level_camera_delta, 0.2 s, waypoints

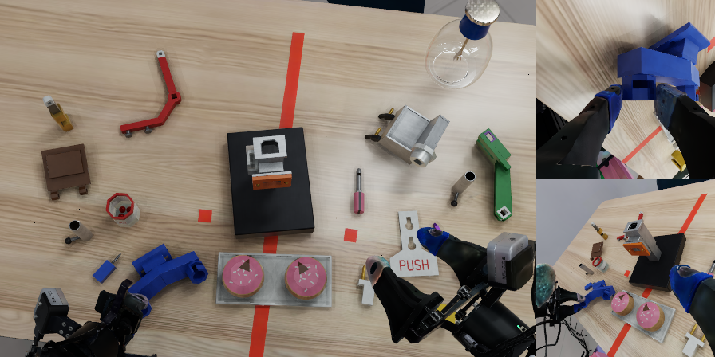R 139 652 145, -64 22 73, 70 57 44, 90. L -178 862 105, 29 81 51, 39 -59 71, 26. Camera 895, 0 95 32, 100 0 0

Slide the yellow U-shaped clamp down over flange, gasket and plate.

R499500500500500500501 L499476500501502501486
